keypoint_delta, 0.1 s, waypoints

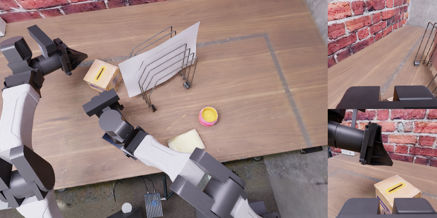R -218 667 285, -53 12 84, 84 -2 54, 0. L -282 639 417, 69 28 67, 71 -4 -70, 0. Camera 773, -2 94 33, 100 2 0

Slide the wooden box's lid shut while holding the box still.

R498510509503501502503502502 L505573544517445492519443495
